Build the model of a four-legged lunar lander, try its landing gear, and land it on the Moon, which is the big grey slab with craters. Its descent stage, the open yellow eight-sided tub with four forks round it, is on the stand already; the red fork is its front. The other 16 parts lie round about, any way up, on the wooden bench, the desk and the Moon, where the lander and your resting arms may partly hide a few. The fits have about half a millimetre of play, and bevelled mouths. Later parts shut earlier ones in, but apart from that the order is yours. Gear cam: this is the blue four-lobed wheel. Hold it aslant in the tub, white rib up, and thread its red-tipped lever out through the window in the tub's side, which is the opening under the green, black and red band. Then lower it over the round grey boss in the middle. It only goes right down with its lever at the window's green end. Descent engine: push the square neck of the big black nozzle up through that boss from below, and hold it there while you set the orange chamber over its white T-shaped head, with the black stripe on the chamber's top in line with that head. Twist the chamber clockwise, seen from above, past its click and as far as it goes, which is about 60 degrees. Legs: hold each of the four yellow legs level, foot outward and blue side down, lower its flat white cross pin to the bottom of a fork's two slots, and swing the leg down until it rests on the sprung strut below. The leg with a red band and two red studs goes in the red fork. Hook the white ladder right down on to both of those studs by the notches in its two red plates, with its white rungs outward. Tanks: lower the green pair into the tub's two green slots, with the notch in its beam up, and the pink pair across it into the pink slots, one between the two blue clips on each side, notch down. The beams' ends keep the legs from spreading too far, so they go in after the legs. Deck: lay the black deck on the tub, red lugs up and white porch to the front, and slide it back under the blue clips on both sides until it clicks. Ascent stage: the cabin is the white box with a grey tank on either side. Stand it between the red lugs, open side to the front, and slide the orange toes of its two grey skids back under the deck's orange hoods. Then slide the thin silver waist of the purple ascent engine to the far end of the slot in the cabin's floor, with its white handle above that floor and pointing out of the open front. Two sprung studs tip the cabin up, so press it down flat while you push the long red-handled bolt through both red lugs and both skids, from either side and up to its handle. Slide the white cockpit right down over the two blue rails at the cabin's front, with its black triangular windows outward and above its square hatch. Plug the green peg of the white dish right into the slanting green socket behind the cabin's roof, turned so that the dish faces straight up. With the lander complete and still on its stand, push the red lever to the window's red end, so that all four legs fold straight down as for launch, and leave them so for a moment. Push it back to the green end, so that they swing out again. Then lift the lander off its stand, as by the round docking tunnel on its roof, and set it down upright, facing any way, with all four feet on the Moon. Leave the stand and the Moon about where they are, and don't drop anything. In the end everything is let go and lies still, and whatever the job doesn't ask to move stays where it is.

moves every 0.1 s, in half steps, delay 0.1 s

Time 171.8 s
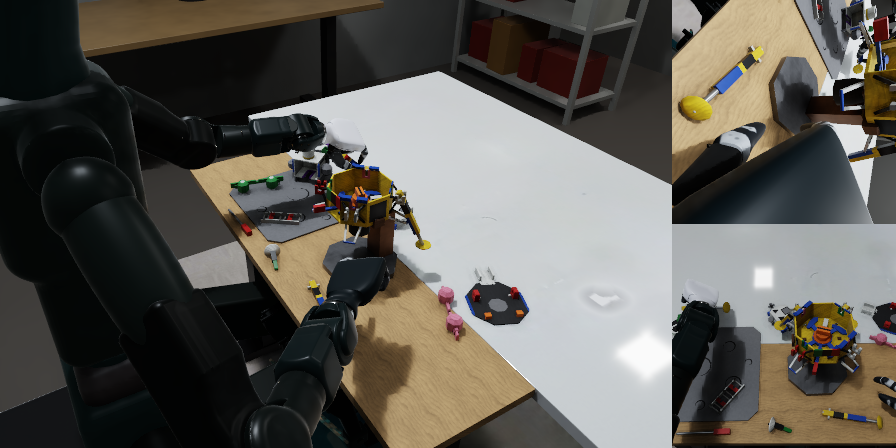C536 R508662434499559580528423557034e481629327 L515674556533589530574456550012e427632507

R427490535515496519500 L489450513491498491494
R444498526511498517500 L491462513494498494494
R446494528511498519500e467538514 L494470500489498491494
R439490534512498521500 L495474486483500489494
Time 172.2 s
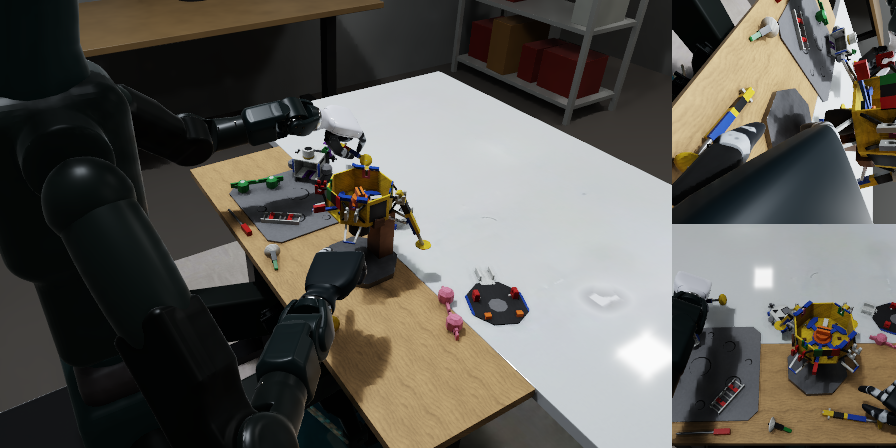C536 R498660439492552585535422551034e477635329 L514666556538589524572455553012e424632510

R425484541516496525500 L495468482481500485494
R446492528511496519500 L493480491489498491494
R452488531511498519500 L493482487487500489494
R445484536514498523500e460544529 L494476475481502485494
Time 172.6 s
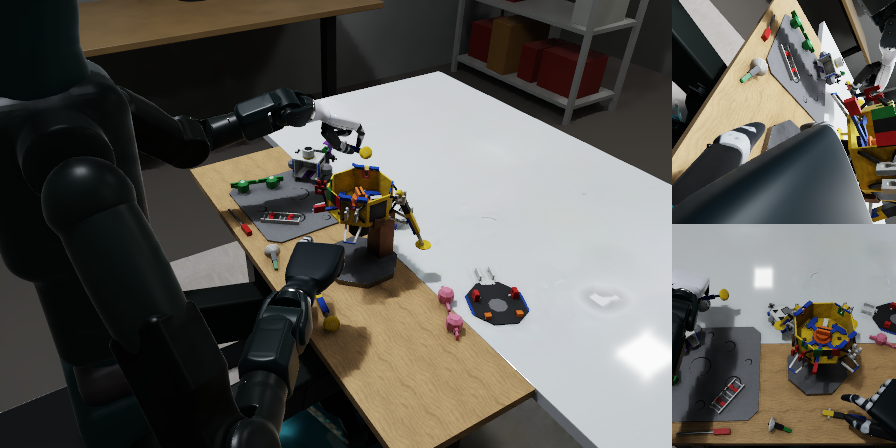C536 R487657445485544589544423546034e472642333 L514661552546588514568455558012e422633510

R437480541516496525500e453548535 L492474475481500485494
R434484547516496529500 L490474475481500483494
R436482551516494529500 L490474471481502481494
R442480550514494527500 L488478473483502483494
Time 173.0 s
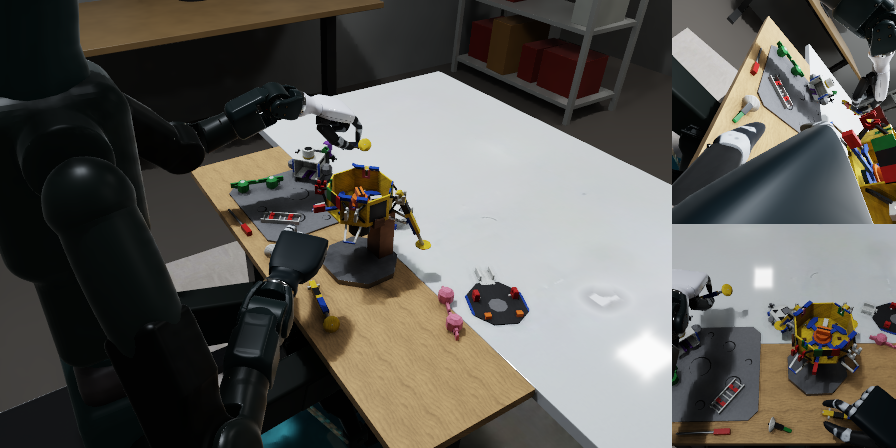C536 R477654452477532592555427540034e465649338 L513655547557582502563455563012e418636509

R448480552512494525500 L484480473481502483494
R450478558514492527500 L484476469481502483494
R450478558514492527500e459538561 L482478473483502483494
R453478563512492523500e459536567 L480478474483500481494
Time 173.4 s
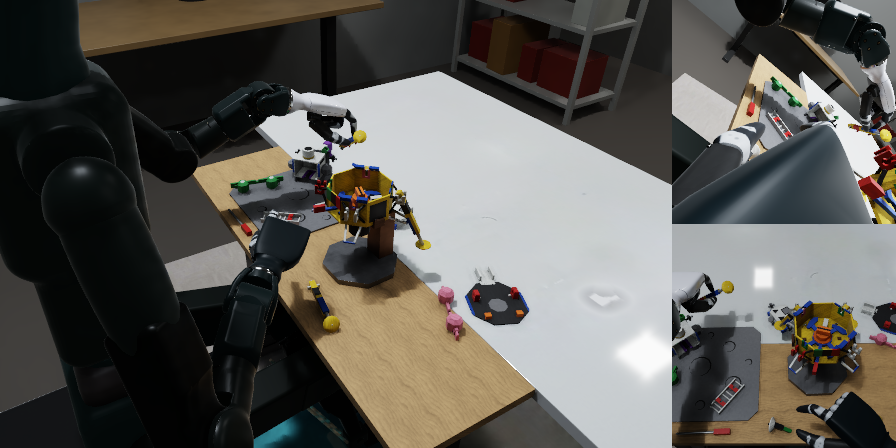C536 R468651462468520593566434537034e461655347 L511649542567574491558455568012e414641507

R451478567512490525500 L476478476483500481494
R451480569512490525500 L476478474483500481494
R466482550509492517500 L483488485489500489494
R468480550507492515500 L479486486489500489494
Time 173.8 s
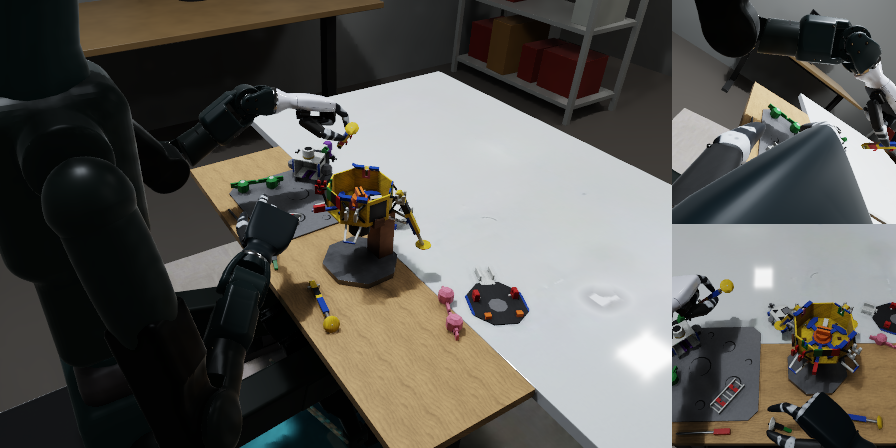C536 R460648473462508592574443536034e455660359 L507644537576563483553455572012e410645503

R464482559507490517500 L473478482487500483494
R457480569509488521500 L467476482485498481494
R468480554507490515500 L473490488489498487494
R468478554507492513500 L469486490491498485494
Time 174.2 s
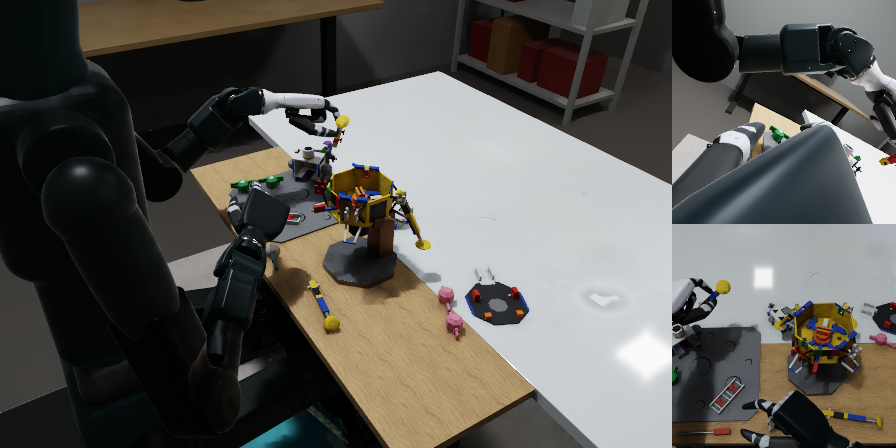C536 R455646483456500590578450538034e453662370 L503639534582552478549456575012e406648500

R465478562507490517500e481504569 L463478485489496481494
R461474571507488519500 L457476485488496479494
R470476556507490513500 L467486488489498485494
R475478544506494506500 L457486491491496485494
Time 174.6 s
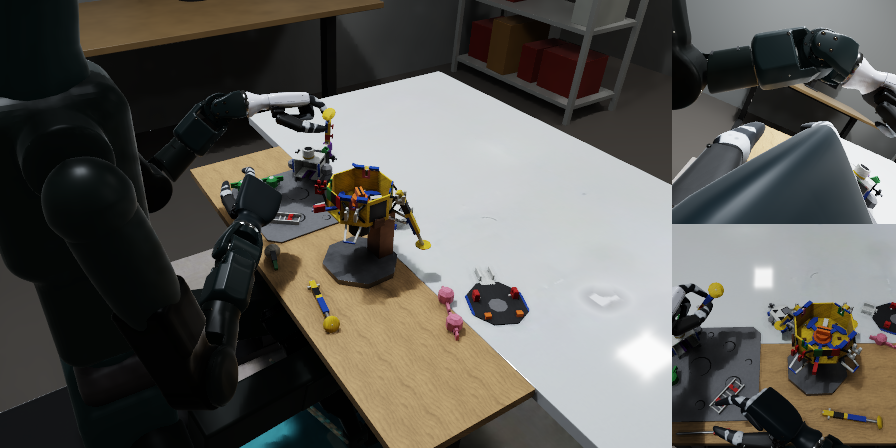C536 R449643494452493587580457541034e451662381 L496634531588540475542456579012e400652495

R475482542504496506500 L443474486490494477494
R477484542504496506500 L439476487490492477494
R484488527504496504500 L435484487489492481494
R491490511 L433482485491492479494
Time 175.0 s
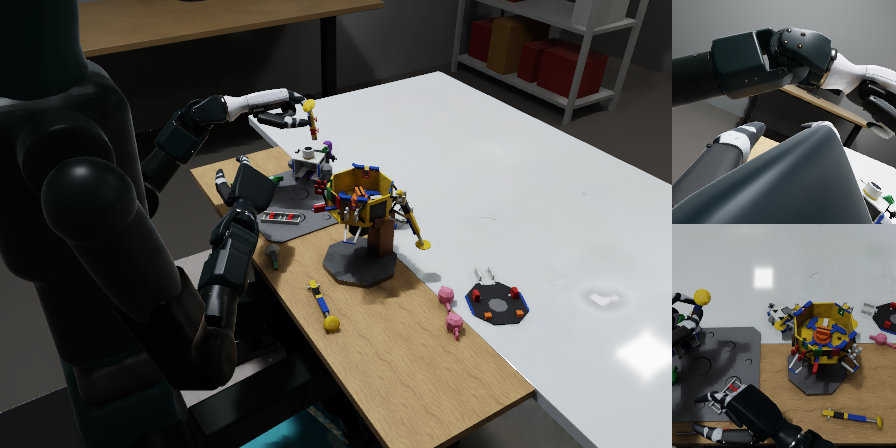C536 R446641501450490586581459543034e449662388 L486629528594525476533455583012e393656488

R496494502 L429480485492492477494
R496496502 L451492488495494488494
R496498502 L449494488495492490494
R498498500 L439484483495492484494
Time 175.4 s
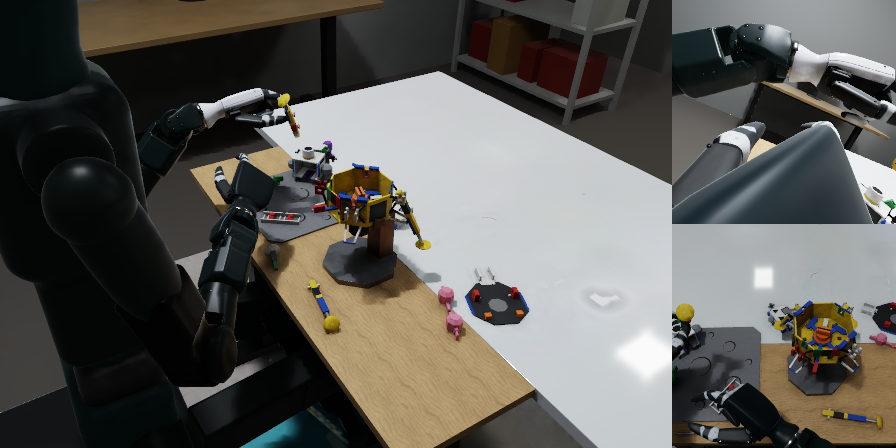C536 R446641502449489586581459543034e450662390 L475625526597511479523456586012e385659479

Re514498499 L427486481495490482494
Re514498499 L449496486495492490494
L449502482493492489494
R506502498 L440496473493492485494
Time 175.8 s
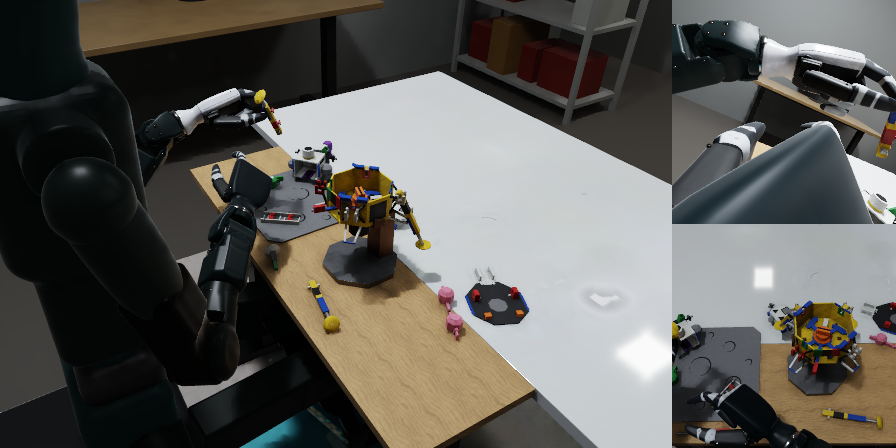C536 R444640502448488585580459543034e450661390 L464621522599500484514456589012e378660470

L428500471493490485494
L449504482495492492494
L453518479490492493494
L448524466487492491494e437484431
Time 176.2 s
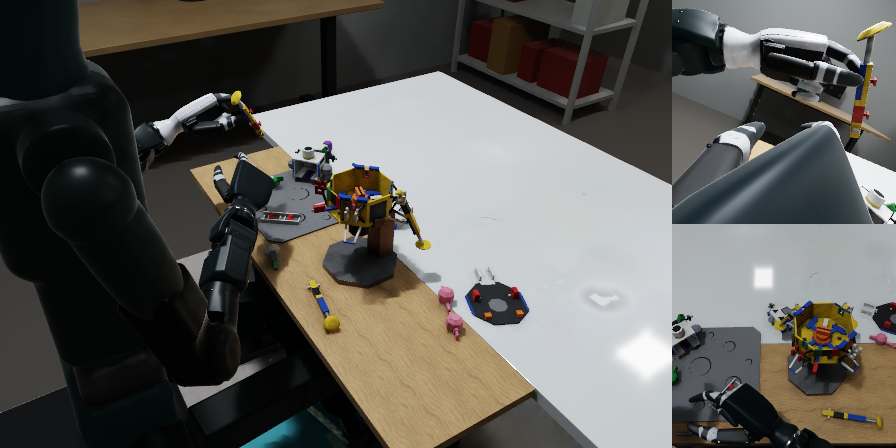C536 R445640502449489585580459543034e451661390 L454620517599490489506458591012e371660458

L443534462484492493494e423476426
L458534469490496499494
L470534474492498501494
L476530476492498501494e450480472
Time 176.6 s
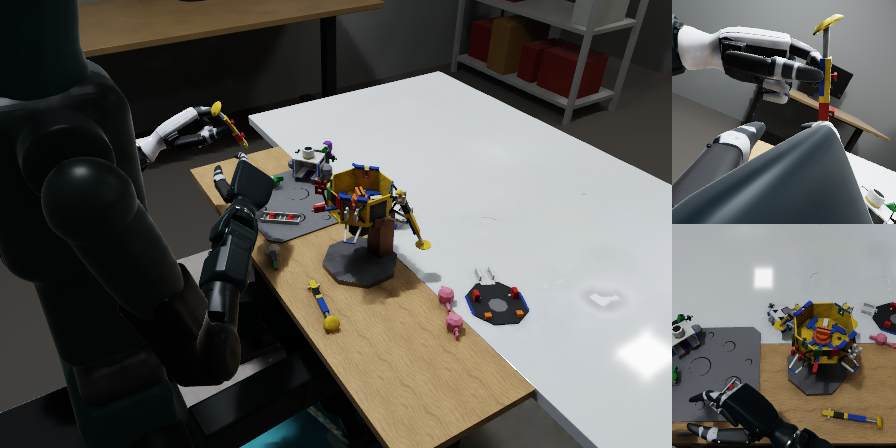C536 R445640502449489585581459543034e451661390 L445624511599484494500464593012e361657447

L479530480490498503494e443480482
L483530481492500505494
L485524485496500504494
L487518487496498502494e460486499
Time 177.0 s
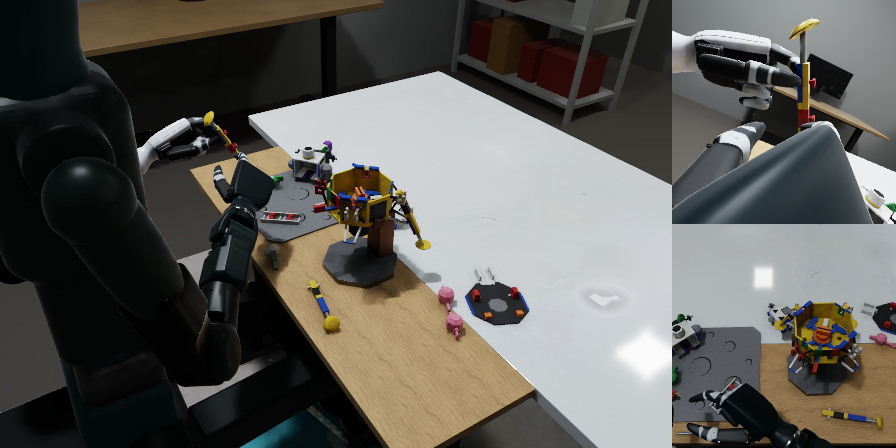C536 R445640502449489585581459543034e451661390 L441628508599484496499469595012e353654443

L491516489e457486507
L493518487
L493516489498500504494
Re510498499 L491514489
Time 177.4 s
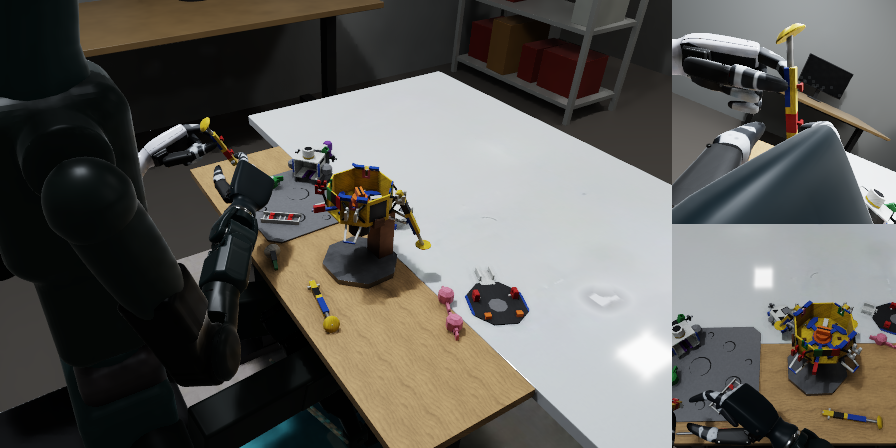C536 R445640502449489585581459543034e451661390 L440631506599483497498471596012e348651443

Re510498499 L494510494e469490512
L498508498e473492518
L500508496
L500504498
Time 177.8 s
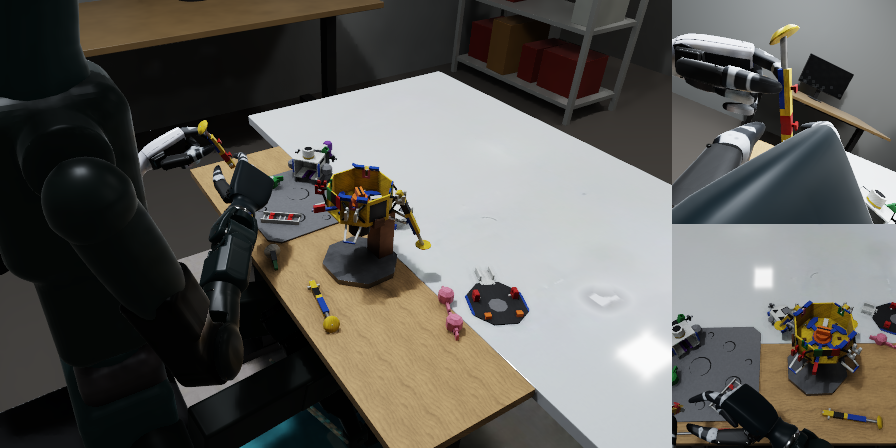C536 R445640502449489585580459543034e452661389 L439632505599483498497472596012e345650443

hold
hold
hold
hold
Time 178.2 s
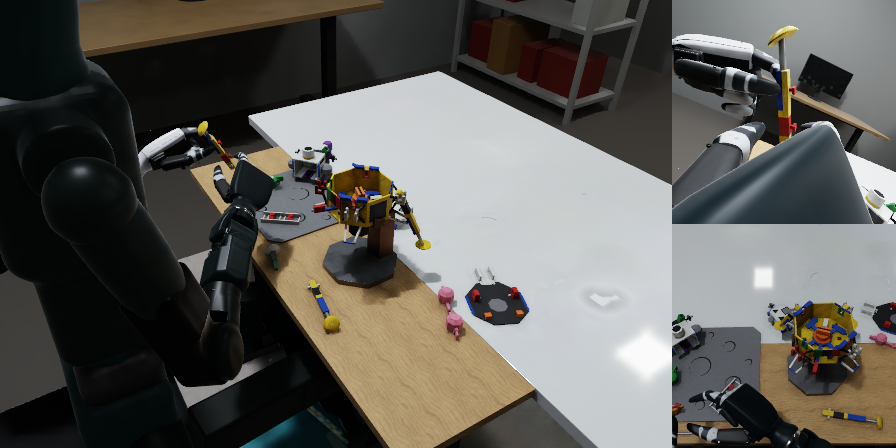C536 R445640502449489585581459543034e452661390 L439632505599484497498471596012e344650444

hold
R496500506498502502500
R491498511496504504500
R489496513496502504500
R483492513498500504500
R487496513
